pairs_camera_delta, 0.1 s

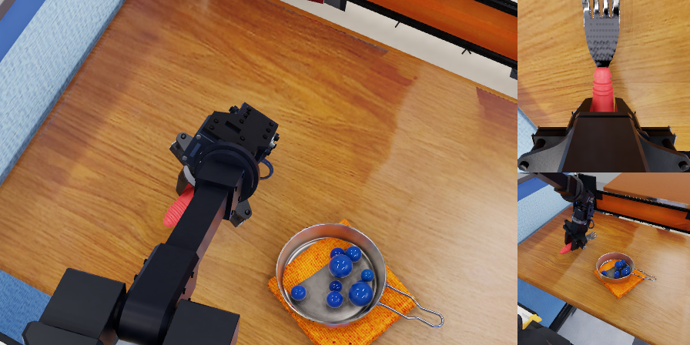R -60 23 793, -34 36 87, 65 76 -7, 23. Camera 779, 0 -42 -91

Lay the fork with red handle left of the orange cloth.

position x=+5 y=+21 z=-9 rotation rx=+0.0 ry=-3.8 rz=-8.2 grip=-23
